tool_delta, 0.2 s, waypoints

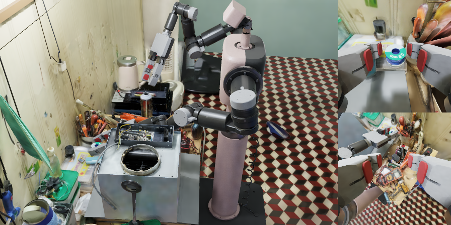R -113 974 1718, -37 84 -39, -43 21 88, 82. L -399 1233 1488, -86 50 10, 12 0 99, 77. Camera 1344, 0 56 83, 100 0 0

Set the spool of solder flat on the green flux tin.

R500500500500500500499 L500499496501501500502
